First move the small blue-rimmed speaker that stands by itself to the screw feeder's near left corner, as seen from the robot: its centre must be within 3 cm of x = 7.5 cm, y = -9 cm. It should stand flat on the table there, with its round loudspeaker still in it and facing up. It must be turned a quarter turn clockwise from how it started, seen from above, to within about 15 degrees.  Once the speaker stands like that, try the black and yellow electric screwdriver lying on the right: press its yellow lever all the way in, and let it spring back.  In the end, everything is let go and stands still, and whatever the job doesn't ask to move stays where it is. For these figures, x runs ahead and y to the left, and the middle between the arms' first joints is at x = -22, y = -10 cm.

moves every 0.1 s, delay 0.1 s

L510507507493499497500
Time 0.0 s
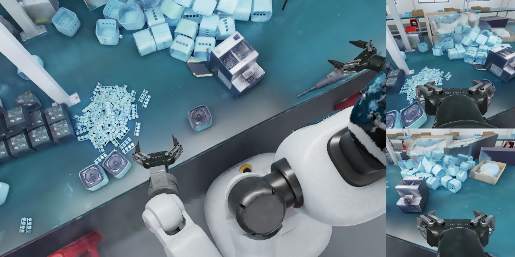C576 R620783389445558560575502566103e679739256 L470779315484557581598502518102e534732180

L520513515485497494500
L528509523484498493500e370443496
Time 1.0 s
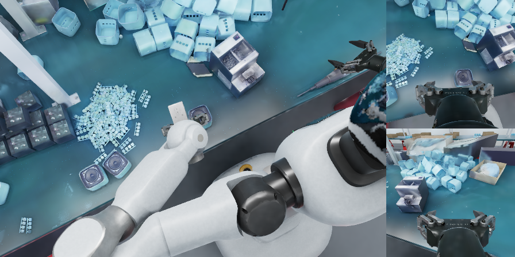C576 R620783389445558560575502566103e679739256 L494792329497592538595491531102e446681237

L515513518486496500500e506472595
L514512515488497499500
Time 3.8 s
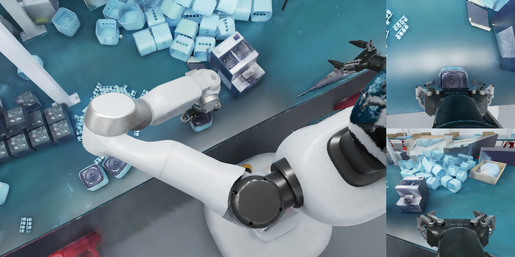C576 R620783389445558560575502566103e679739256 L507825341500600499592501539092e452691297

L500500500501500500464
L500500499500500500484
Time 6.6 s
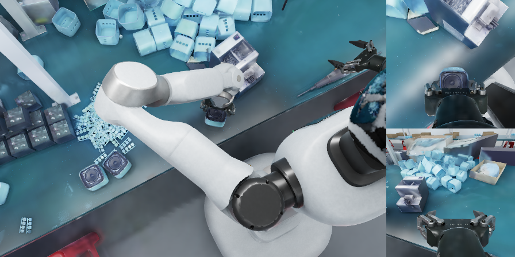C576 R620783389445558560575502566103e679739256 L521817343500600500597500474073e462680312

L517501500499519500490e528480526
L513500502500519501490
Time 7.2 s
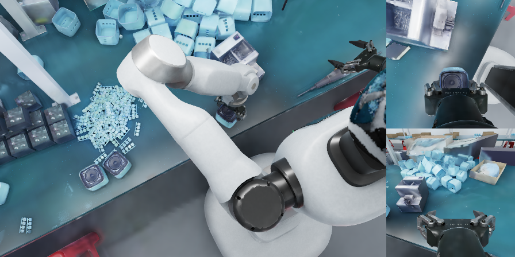C576 R620783389445558560575502566103e679739256 L533817344500600500574500433073e478672325

L513501503500519500490
L514502503500519500490e524493514
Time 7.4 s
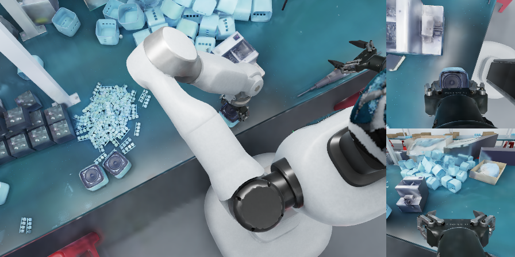C576 R620783389445558560575502566103e679739256 L535817344500600500566500425073e482670328

L515504503500518500490e528493515
L510508504501516501490
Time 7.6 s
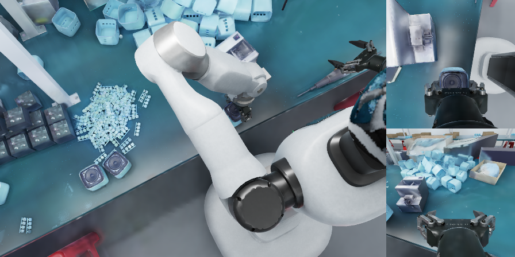C576 R620783389445558560575502566103e679739256 L540818344500600500552499415073e487669331

L505510503500512501490
L504510500499509500490
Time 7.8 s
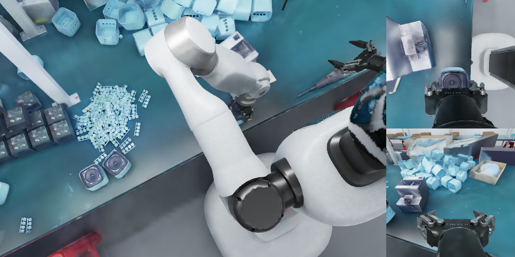C576 R620783389445558560575502566103e679739256 L541819345500600500545500411073e490669332

L502507501500505500490
L501506501
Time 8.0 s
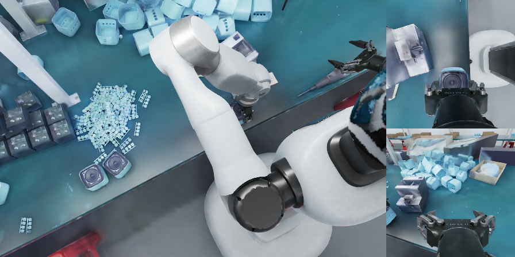C576 R620783389445558560575502566103e679739256 L542821345500600500540500408073e492670334

L500507500
L499508501
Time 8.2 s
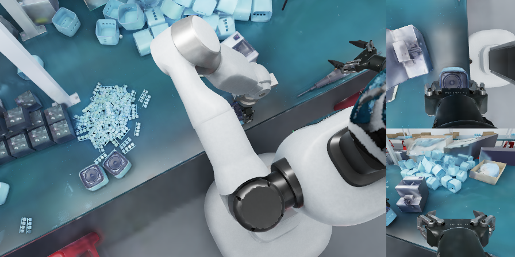C576 R620783389445558560575502566103e679739256 L542822345500600500540500408073e493670334

L499508501
L500507501
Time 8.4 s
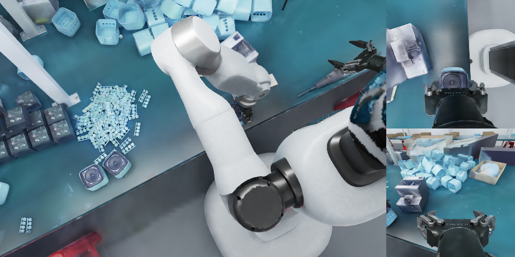C576 R620783389445558560575502566103e679739256 L542823345500600500540500408073e493672334

L500506501
L500504501
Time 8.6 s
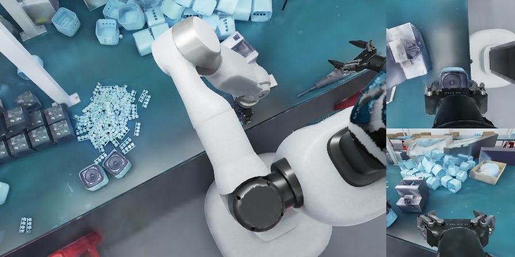C576 R620783389445558560575502566103e679739256 L542824345500600500540500408073e493673335

L499502501
hold
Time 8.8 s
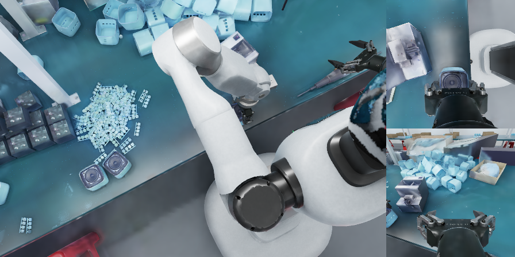C576 R620783389445558560575502566103e679739256 L542825345500600500540500408073e493673335

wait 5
R505506500499494494472 L500501500
R510512501498488489472 L500503500
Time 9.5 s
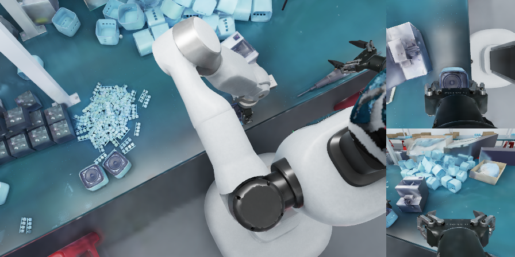C576 R620783389445559559574502568099e681739257 L542825345500600500539500408073e493673335

R515515502498485487480 L500502500500500500520
R516516502498485487495e542473537 L500501500500500500520
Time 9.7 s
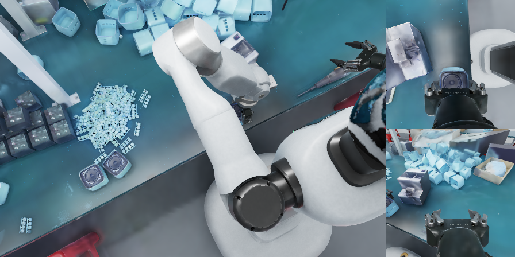C576 R622786389445565552567497574077e688736263 L542825345500600500539500408075e493673335

R516516502499484488500e539470538 L500501500500500500517
R515516501498483488500 L500500500500500500505
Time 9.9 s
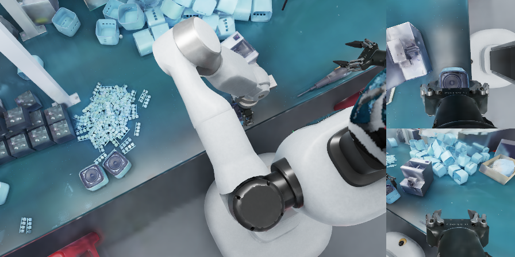C576 R625789389445571544554491584075e698730272 L542825345500600500539500408092e493673335

R516517501498484489500 L500487500
R515515502498483490500 L500474500
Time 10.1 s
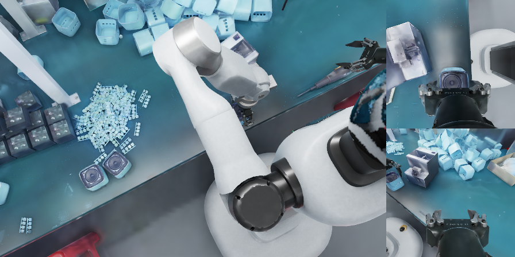C576 R628792389446576536543488590075e703725280 L541824345499600500540500408093e493671334

R514514502498485491500 L501465499e493472488
R512511503499487492500 L501464497
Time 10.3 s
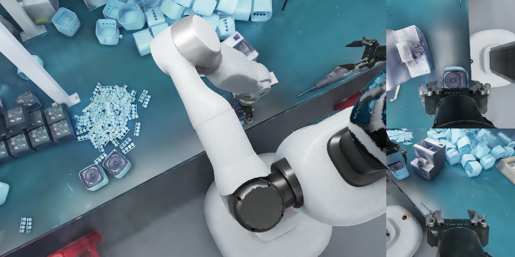C576 R631795389447580528531487594075e707721287 L541817346499600500540501408093e492666332

R510511501498489494500 L502465498
R510511501498489495500 L502465498
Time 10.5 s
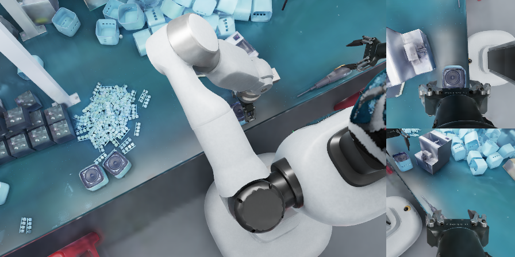C576 R632797389448582523523487597075e709719292 L541810346499600500540500408093e491661330

R511512501498488494500 L501464498e506463485
R511511500498488494500 L501465498e510462485
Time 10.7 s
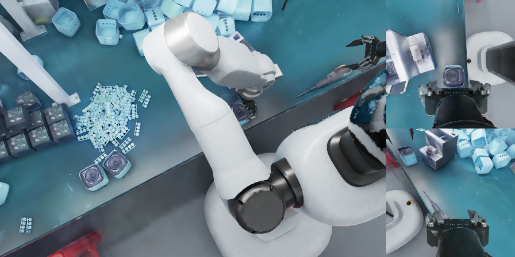C576 R634799390449584519516487598075e710717296 L542804346500600500540500408093e491656328

R511513500497486495500 L500480498
R514515500497483494500 L501494498
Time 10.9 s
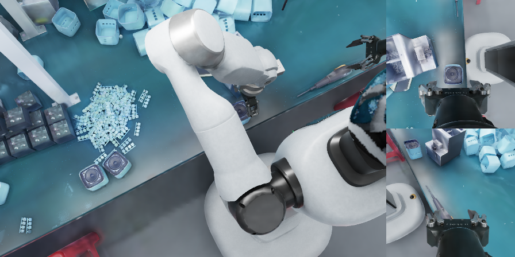C576 R636801389451586513506488599075e712714302 L541798346500600500540501408093e493649325

R516516502497482494500 L501499497
R515516502496482494500 L501499498e510493500
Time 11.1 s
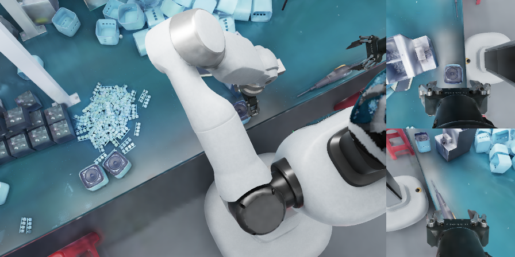C576 R638804389453588505492490599075e712711310 L541798346500600500539501408093e493648325

R510510502498489496500 L501499498e511492501
R509508502498491498500 L499499498
